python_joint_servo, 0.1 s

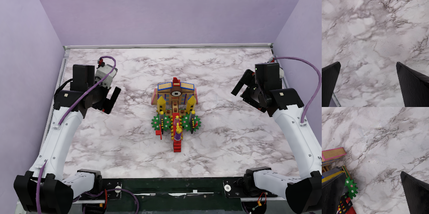R joints 8 66 65 -48 12 37, 299 -278 208, 66 -12 -74, -45 -85 -26, 85. L joints -9 66 66 -48 3 21, 297 271 202, 64 -14 -75, -42 -88 -20, 85. Camera -166 52 944, 50 -1 -87, -1 -100 0
right.servo_j([0.139, 1.157, 1.139, -0.834, 0.212, 0.643])
right.gripper.move(0.085)
left.servo_j([-0.150, 1.157, 1.145, -0.833, 0.046, 0.373])
left.gripper.move(0.085)

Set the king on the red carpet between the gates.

finish()
